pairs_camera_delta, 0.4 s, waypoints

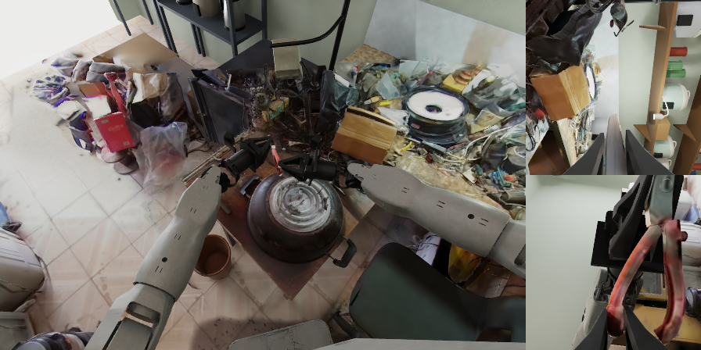R 56 -30 738, -99 -15 7, 0 41 91, 13. L 20 -105 809, 74 -58 35, 0 -52 -85, 17. Base. Head -12 58. Camera 915, -2 -53 -85

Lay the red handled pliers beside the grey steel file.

R: position x=-1 y=-3 z=-4 rotation rx=+0.3 ry=-0.8 rz=+0.4 grip=+46 | L: position x=-1 y=+3 z=+4 rotation rx=-0.5 ry=+0.2 rz=-0.4 grip=-17 | base forward=+0 left=+0 turn_left=+0.0
